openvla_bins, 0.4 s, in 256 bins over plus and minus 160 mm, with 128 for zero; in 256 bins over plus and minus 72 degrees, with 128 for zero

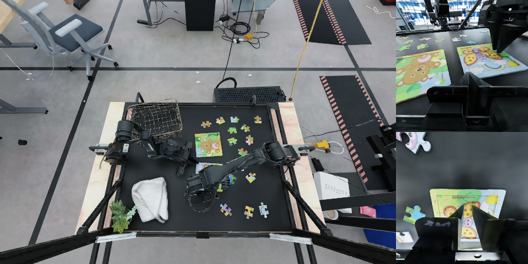R 58 268 850, 0 42 91, -100 -8 4, 16. L -9 172 907, 90 37 22, -27 88 -39, 0. Camera 910, 0 -42 -91

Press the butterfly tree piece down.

129 132 133 128 128 128 11 128 128 128 128 128 128 0
